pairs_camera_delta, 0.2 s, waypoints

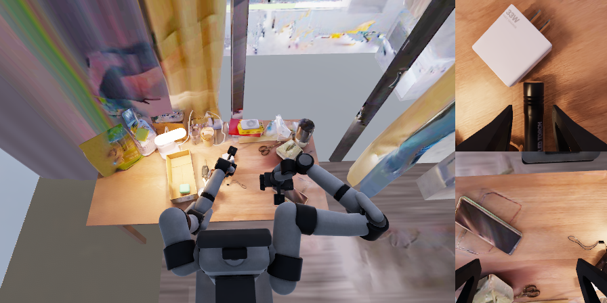R 204 160 1190, 2 53 85, -100 0 2, 89. L -3 84 1474, 8 8 99, 91 39 -11, 36. Camera 1344, -2 -51 -86

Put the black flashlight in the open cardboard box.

L: position x=+1 y=+2 z=+4 rotation rx=+0.1 ry=+0.2 rz=-0.2 grip=+1
